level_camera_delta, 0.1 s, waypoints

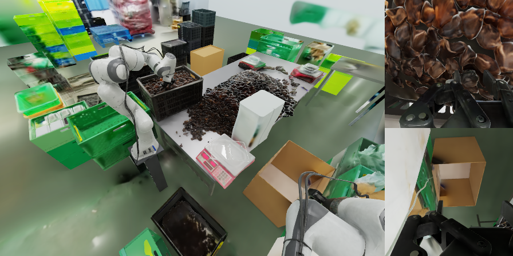R 491 595 138, 37 88 31, -60 -2 80, 87. L -231 713 1145, -23 93 29, 79 0 62, 41. Camera 994, 0 74 67, 100 0 0

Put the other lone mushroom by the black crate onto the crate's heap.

L511463490500500500499
